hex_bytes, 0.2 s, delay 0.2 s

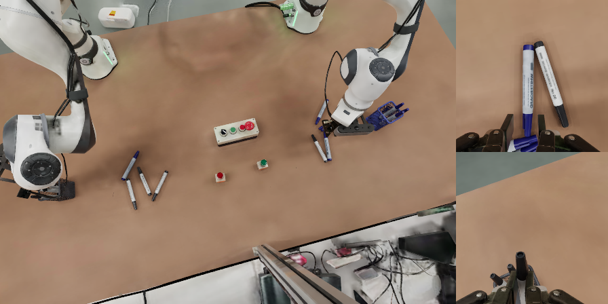R -641 743 123, -69 72 7, 18 7 98, 13. L 425 885 330, 0 99 -17, -100 -1 -5, 30. Camera 951, 0 96 27, 100 0 0

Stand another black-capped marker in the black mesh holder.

7AC80D8AE8158EE7EFFFF80280788B800800800A72
